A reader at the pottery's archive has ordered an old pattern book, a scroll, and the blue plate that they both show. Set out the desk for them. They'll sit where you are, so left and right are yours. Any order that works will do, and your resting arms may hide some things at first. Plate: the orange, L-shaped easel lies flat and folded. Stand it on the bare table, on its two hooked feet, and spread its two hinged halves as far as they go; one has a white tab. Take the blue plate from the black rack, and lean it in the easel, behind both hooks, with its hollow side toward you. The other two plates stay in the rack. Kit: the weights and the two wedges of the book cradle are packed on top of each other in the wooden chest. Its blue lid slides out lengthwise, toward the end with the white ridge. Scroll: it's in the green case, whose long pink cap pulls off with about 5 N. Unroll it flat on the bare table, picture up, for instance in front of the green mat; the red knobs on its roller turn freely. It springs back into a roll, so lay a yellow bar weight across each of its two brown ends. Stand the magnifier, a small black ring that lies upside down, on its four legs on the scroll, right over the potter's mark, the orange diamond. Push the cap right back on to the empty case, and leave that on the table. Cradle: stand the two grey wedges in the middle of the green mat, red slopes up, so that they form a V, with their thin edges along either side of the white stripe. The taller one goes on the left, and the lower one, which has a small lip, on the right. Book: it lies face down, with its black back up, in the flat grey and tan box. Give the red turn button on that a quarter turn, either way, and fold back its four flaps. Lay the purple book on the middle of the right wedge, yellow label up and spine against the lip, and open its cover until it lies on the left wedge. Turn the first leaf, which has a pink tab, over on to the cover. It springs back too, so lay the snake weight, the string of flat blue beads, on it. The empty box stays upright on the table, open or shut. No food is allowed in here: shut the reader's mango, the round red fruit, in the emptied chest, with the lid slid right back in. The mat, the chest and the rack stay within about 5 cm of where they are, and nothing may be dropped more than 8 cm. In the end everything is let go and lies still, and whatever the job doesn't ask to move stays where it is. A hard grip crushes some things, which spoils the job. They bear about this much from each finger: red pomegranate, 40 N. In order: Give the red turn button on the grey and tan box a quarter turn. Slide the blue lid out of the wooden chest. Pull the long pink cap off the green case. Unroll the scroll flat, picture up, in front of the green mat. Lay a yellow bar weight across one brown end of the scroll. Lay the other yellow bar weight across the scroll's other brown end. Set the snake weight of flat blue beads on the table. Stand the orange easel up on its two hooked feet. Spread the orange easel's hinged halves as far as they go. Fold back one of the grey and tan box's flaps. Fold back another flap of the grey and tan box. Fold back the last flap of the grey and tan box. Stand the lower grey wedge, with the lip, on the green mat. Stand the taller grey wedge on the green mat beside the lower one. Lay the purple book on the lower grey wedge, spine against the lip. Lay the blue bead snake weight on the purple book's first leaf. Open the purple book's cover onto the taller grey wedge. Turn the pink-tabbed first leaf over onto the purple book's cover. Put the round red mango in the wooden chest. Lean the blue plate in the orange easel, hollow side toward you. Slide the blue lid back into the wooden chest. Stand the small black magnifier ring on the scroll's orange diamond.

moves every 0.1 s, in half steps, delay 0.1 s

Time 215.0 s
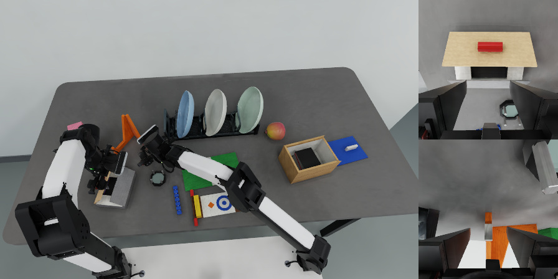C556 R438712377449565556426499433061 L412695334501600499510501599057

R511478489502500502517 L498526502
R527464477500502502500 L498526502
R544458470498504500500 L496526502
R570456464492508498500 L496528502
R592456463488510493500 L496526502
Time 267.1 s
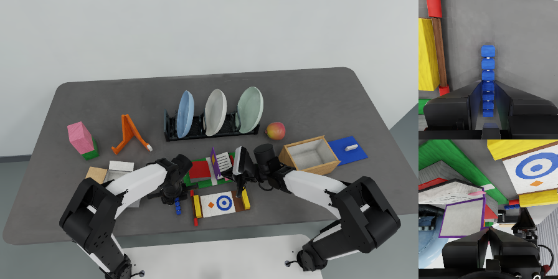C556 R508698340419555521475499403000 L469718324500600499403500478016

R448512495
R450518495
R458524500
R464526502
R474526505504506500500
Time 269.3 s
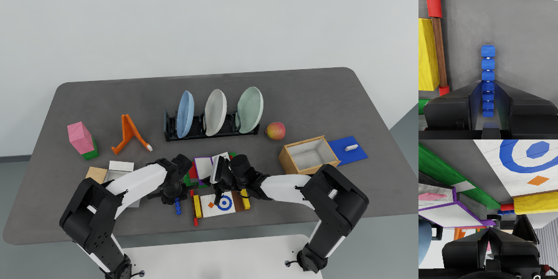C556 R493705337420555523473500404000 L469718324500600499403500478016

R583492517494500496500
R589496513492496496500
R592496511492496496500
R590498509494494498500
R564516501496494498500
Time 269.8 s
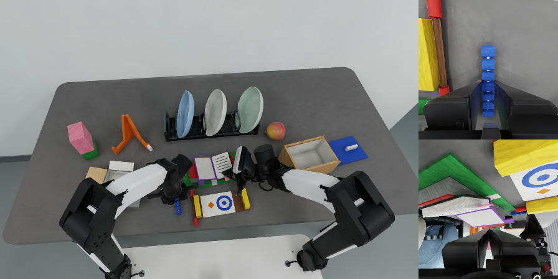C556 R513702344422558523469496405000 L469718324500600499403500478016

R538532496498494500500
R514542493498494500500
R502542496
R486528495
R474516493
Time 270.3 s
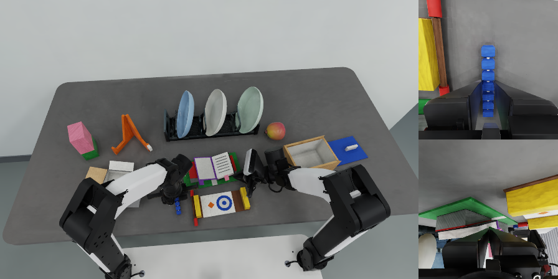C556 R521710344423560521470494405000 L469718324500600499403500478016

R470510494
R472512494
R482496495
R490478497
R488466497502498502500
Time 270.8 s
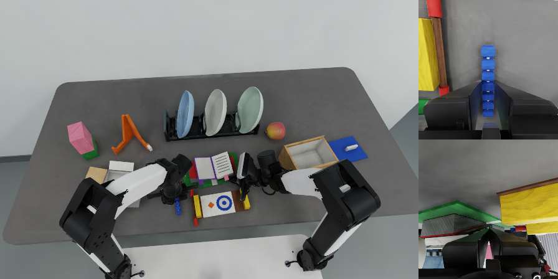C556 R515713343422559521471496404000 L469718324500600499403500478016

R484464493504498504500
R478466491506498504500
R473470488508498504500
R466478490506498502500
R462482490
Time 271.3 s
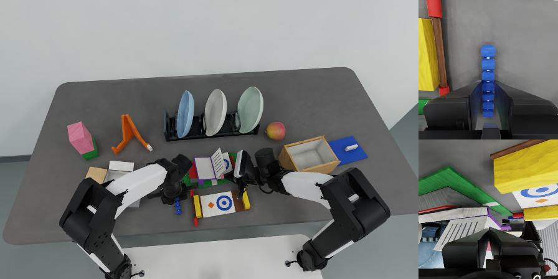C556 R511705342420556523472499404000 L469718324500600499403500478016

R460490492
R460498492
R462510492
R466516492
R474516495
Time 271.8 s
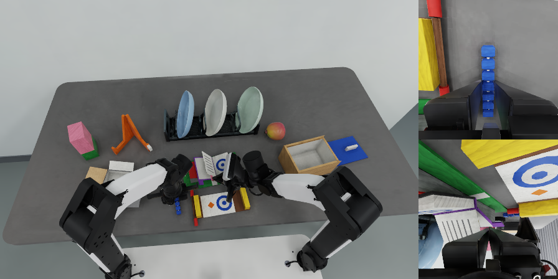C556 R502706339420556522473500404000 L469718324500600499403500478016

R482514497
R488510499
R490506499
R494502498
R496500498
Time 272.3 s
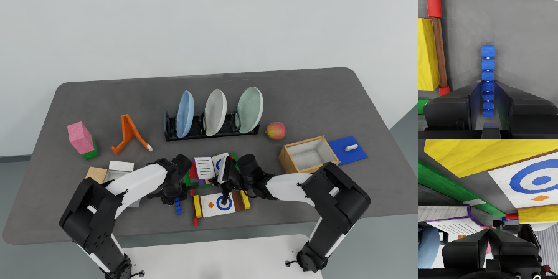C556 R498709339420556523473500404000 L469718324500600499403500478016

hold
hold
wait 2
L500480500
L500460500
L501438524
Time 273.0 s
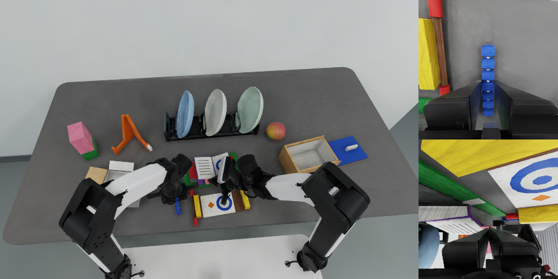C556 R498709339420555523473500404000 L469718324500600499403500478016

L501426548
L500430576
L497438588
L505448586498504502490
L516454579498506502490
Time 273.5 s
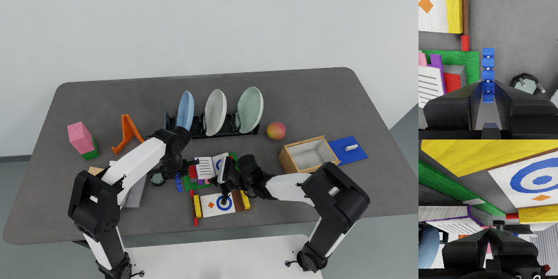C556 R498709339420555523473500404000 L470701341501600501403501476015

L535472552496506502490
L547488529496504502490
L561500511
L574504508
L568510506
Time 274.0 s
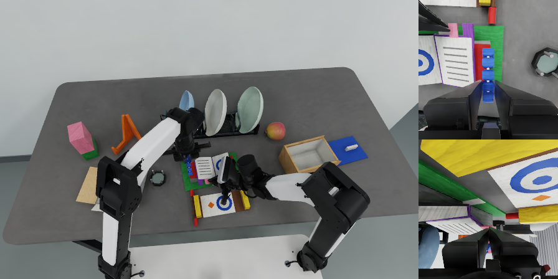C556 R498709339420555523473500404000 L482696352501600500402501480016

L558514503
L532522502
L510526501
L502530500
L500534502
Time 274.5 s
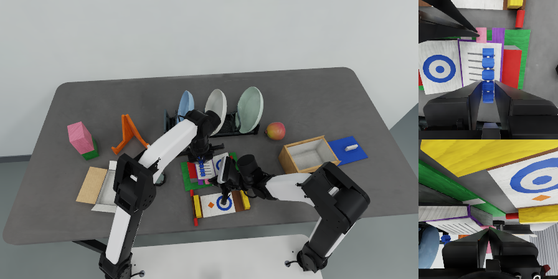C556 R498709339420555523473500404000 L491701353500600499402500480016

L500528502
L502524502
L500516502
L500512500
L498506500
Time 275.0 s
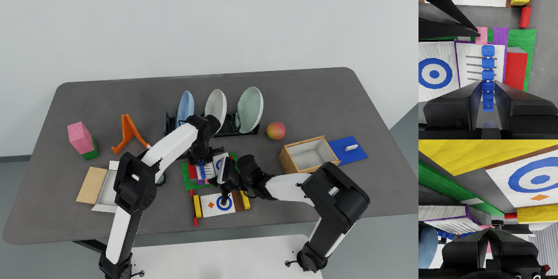C556 R498709338420555522473500404000 L491706353501600500402501479016

L498506498
L498504498
hold
hold
hold
R500500502500500500540 L498502500498502500515
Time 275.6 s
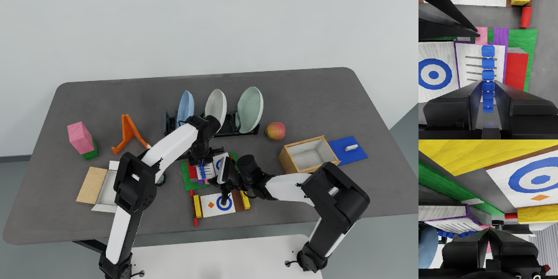C556 R498709338420555522473500404000 L491706353501600500402501479016

R500500500500500500540 L498502500498502500515
R500500500500500500540 L500502500500502500511
R500500500500500500540
R500500500500500500540
R500500500500500500528
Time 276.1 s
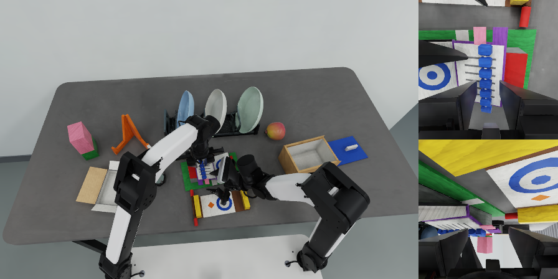C556 R498709338420555522473500404068 L491706353500600499402500480029

R500500500500500500512
hold
hold
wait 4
R506492492 L500488500
R511486487 L502476500500498500500
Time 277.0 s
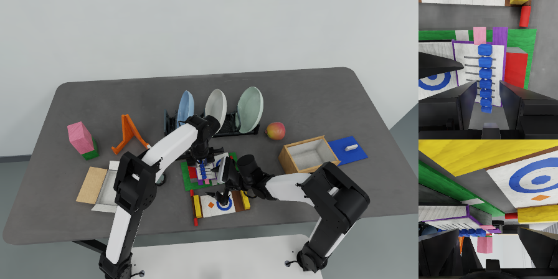C556 R498709338420555522473500404088 L491706353501600500402500480029

R521474477 L496456502502500498500
R530468472 L492444504506502496500
R541466480494510502500 L467434514525512485500
R551466491488520503500 L446432527543522474500
R567466514476540505500 L438428543554526467500
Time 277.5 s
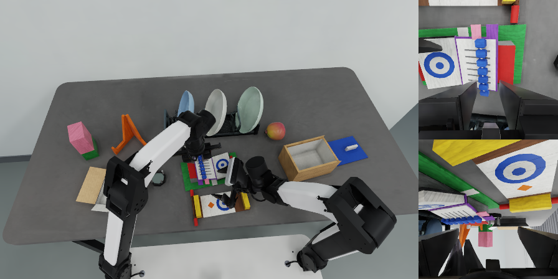C556 R505701334420554525469499405088 L487696354507599509401508485029

R580466532466554506500 L443430547556530465500
R588468539462562506500 L455436552558532467500
R588468537462564508500 L465438556558534467500
R588466539462564508500 L484448571560534467500
R590466539462566508500 L500456580560534465500
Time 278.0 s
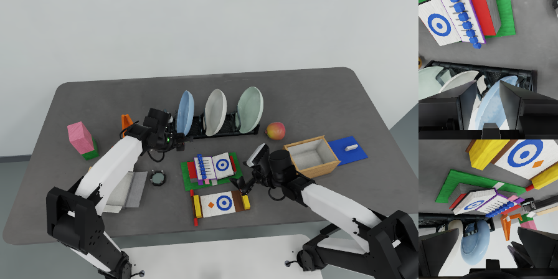C556 R524692342433559545432475431088 L473682364537582543407534515029

R588468539462566508500 L514466583556532469500
R588470539462564508500 L520470581552528471500
R583476549462564508500 L518476569541524476500
R577482556462564508500 L517476557535520480500
R571490564462566508500 L514478543529516484500
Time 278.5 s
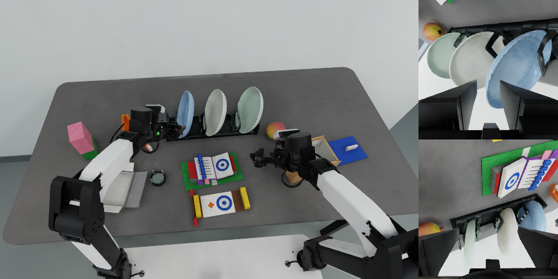C556 R544683354455570556411456484088 L475679381562553558422542546029

R568492572464566508500 L510478533525512487500
R566496574464566508500 L507482518514508493500
R566496574464566508500 L504488508508504496500
R564500572464566508500 L502490504504502498500
R564502570464566506500 L502490504
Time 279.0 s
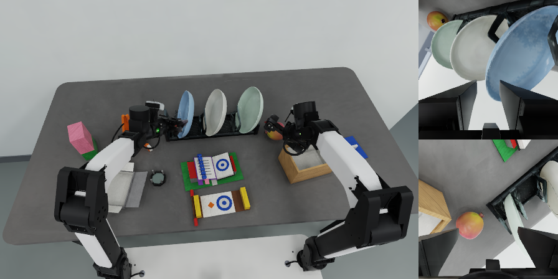C556 R559681374478583551422454542088 L476677386568543559427542554029

R551522561462566506500 L502490502
R539538552462566506500 L502490502
R524554537466558506500 L502492502
R517558527470552504500 L500494502
R511552521476544503500 L500496502
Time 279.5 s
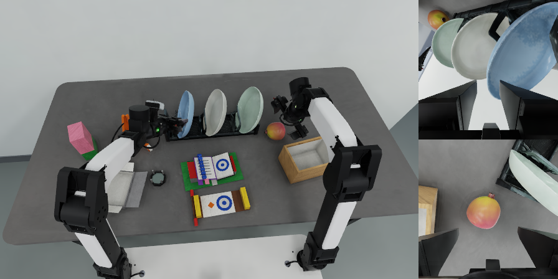C556 R568688390493594534456467584088 L476677386569542559428542555029

R509546517478536501500
R507536510482528501500
R506528504486520499500
R506516498492512498500
R506508496494506496500
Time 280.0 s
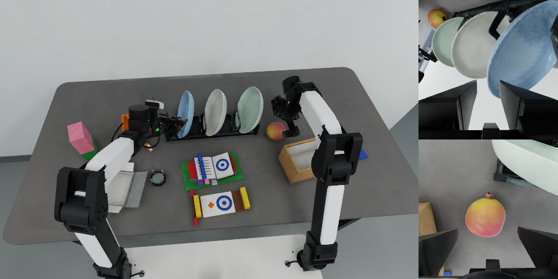C556 R568697395497597523478477595088 L476676386569541559428541555029

R506504494
R506504494
R504506494
R504506494
R502504494
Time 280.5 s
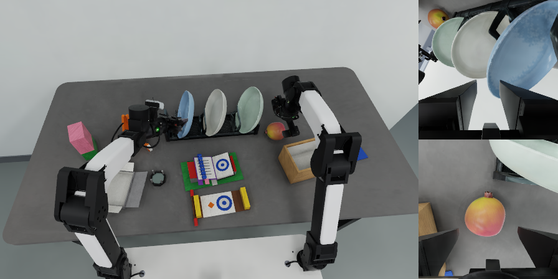C556 R569697395498598522479478595088 L476676386569541559428541555029

R502502496
hold
hold
hold
R500504502496500500500 L502502502
R500508504492502500500 L506504506
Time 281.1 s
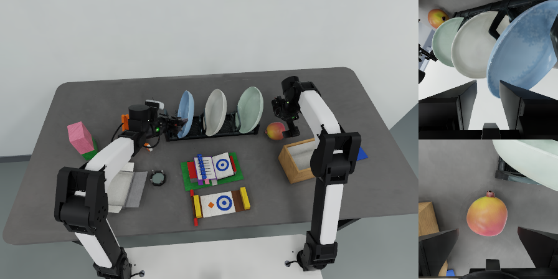C556 R569697394499598521479480596088 L476676386569541559428541555029

R500514504486504501500 L511506511
R500516506480506501500 L515506511
R500524502482504501500 L515508513
R500528496484504501500 L513510515
R500530498492502502500 L513510515
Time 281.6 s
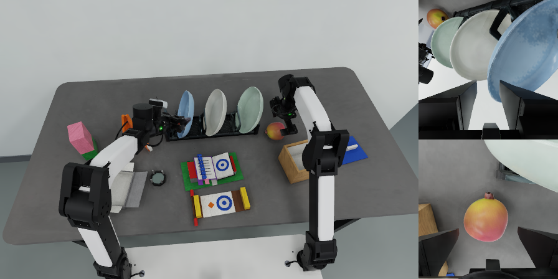C556 R569702396500600510481491598088 L479678389570541559428541556029

R500532500 L515510515
R498534504 L511508513
R498532508 L507506510
R498526506 L504504506
R498520506
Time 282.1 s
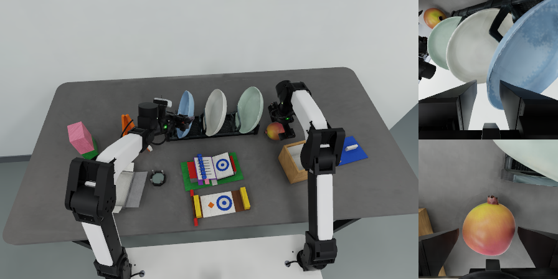C556 R569709396500600507482494598088 L482679391570541559428541556029

R498510504
R500504504
hold
hold
hold
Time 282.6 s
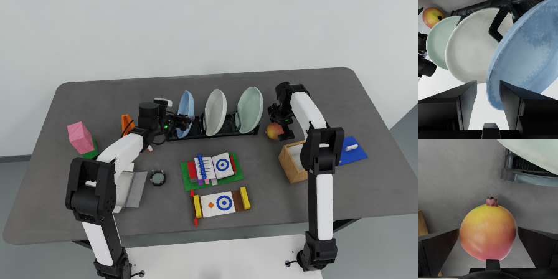C556 R569711397500600507482493598088 L482679392569541559428541556029

hold
R498500500500500502480 L500500500500500500471
R498500500500500502480 L500500500502500500471
R498500500500500500489 L500500500502500500485
R498500500500500500492
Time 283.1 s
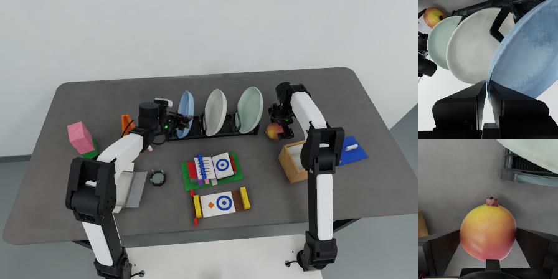C556 R569711397499600507482493598076 L482679391570541559428542556005

R498500502500500500493
R498500502500500500493
R498500500
hold
R500486498500500498504
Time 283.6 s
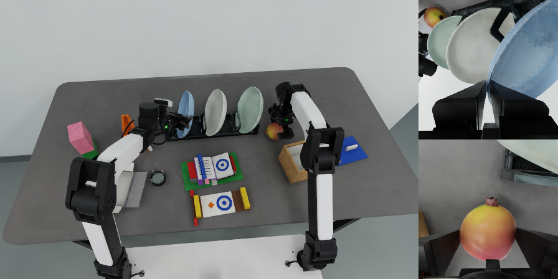C556 R569711397499600507482493598075 L482679391570541559428542556004

R502470496
R504444494 L500492502
R504424494 L504482502
R502412492504500498500 L512460501
R503412486506500498500 L518440499
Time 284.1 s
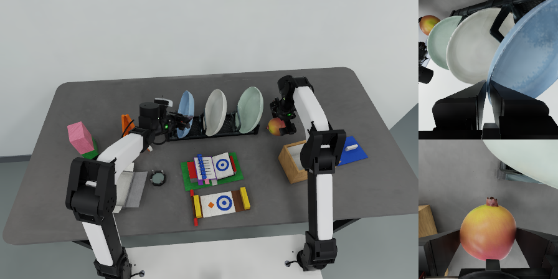C556 R569702397499600508482492598075 L483679391569542559428542555004

R505406482510500499500 L524408495
R505394484518500499500 L529382492504504496496
R511414479516484497500 L519394487500498496497
R520440471510468495500 L509418480496492496497
R532470464502446494500 L483456475496474496497
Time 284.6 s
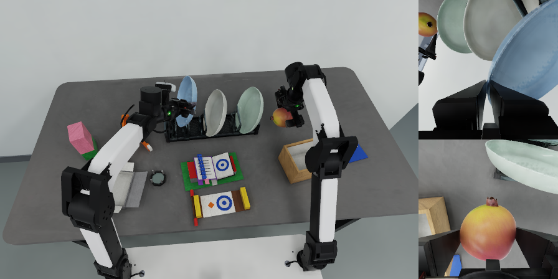C556 R569683392499599515477485596075 L487660391567541562425539554004

R538482460500432494500 L457476474498458494497
R538486458500424494500 L439488477500446494497
R534486458500422492500 L437490481502444492497
R532488458500420494500 L437488481502446492497
R532488458498420494500 L437488481502446492497
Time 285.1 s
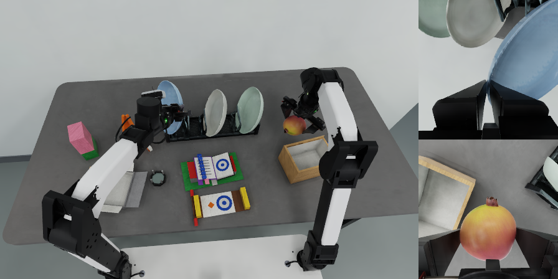C556 R578682381496599509431490572075 L475657385539542582411539523004

R534488458498422494500 L435490482504444492497
R535488454498422494500 L435492484504444492497
R535488452498420494500 L432496492504442492497
R535488452498420494500 L430496496504442492497
R535490454498422494500 L430500502502444492497
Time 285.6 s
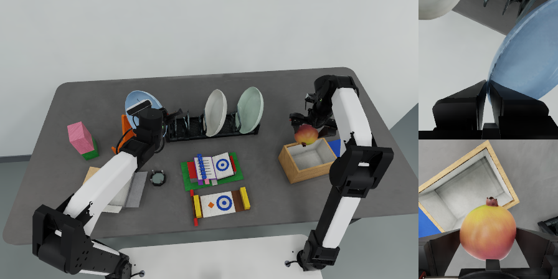C556 R586682370496600502402495521075 L459657383498539592410540482004

R535490454496422494500 L429506508502444492497
R526504465498440494500 L431506512502444492497
R517518477500458496500 L429504512502442494497
R508522492504478500500 L431508514502442494497
R504520504506490500500 L435514514502442494497
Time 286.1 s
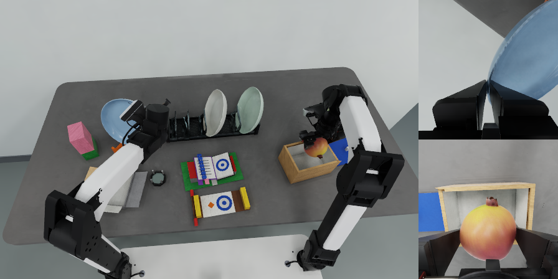C556 R593685360500600496403499476075 L442659386458537583428542445004

R500504506506496500500 L449526521502458494497
R500494504506498500500 L459536526502474496497
R500490504 L476542531502488498497
R498490502 L490540536
R498490502 L496530530
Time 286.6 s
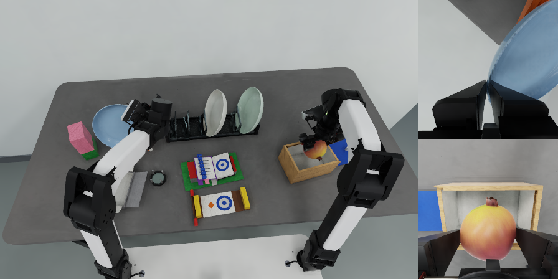C556 R593688361500600497403499474075 L432668392439537570445543429004

R498488500 L499522522
R500492502 L499508514
R498494502 L502500506
L502496504
L502496504
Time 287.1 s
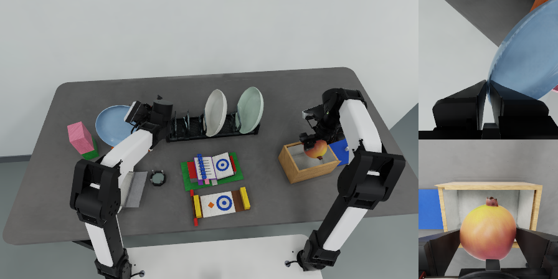C556 R593687361500600498404500473075 L432672395438536570445544429004

L502498502
hold
hold
hold
hold
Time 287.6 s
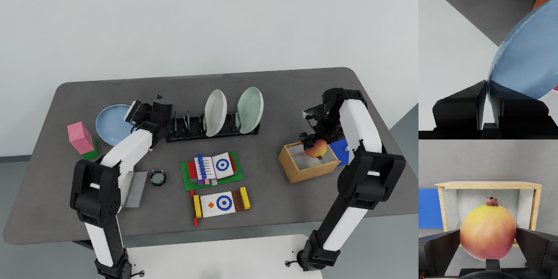C556 R593687361500600499404500473075 L432672396439536570445544429004

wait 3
R500506500
R500512498 L500502500502500502497
R500526498 L500506500504502502497
R502534500 L502508498506504502497
R502540502 L504508498504506502497
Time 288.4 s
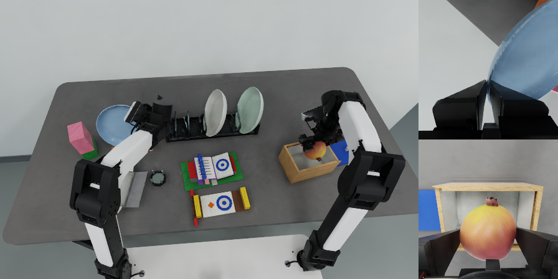C556 R593690361500600498404499473075 L432672396439535571445545430004

R502544504 L504506500504506502497
R502548504 L504510502504506502497
R502548502 L504514502
R502550502 L502516502
R502550502 L502520500
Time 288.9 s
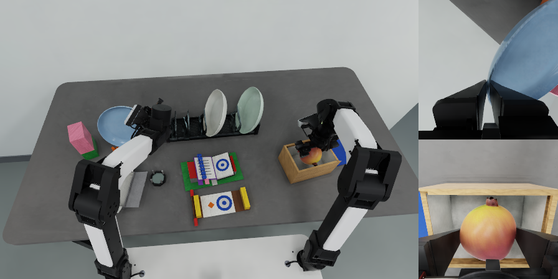C556 R593699361500600499404500473075 L432674396441532574442547433004

R502546502 L502524500
R502540502 L502524500
R502530502 L502518500
R502524500 L500516500
R502518498 L500512500
